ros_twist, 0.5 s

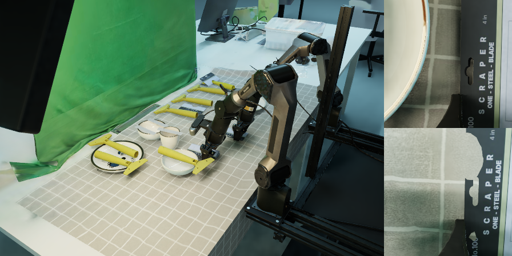R 248 8 13, 21 0 -98, 10 -100 2, 64. L 278 194 19, 31 -7 -95, 10 -99 11, 64. Camera -250 1087 746, 48 -71 -52, -83 -56 0

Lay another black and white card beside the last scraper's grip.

right_twist: {linear: {x: 0.067, y: -0.054, z: 0.097}, angular: {x: 0.06, y: -0.05, z: 0.06}}
right_gripper: {position: 0.058}
left_twist: {linear: {x: -0.001, y: 0.000, z: 0.142}, angular: {x: -0.08, y: -0.22, z: 0.01}}
left_gripper: {position: 0.058}
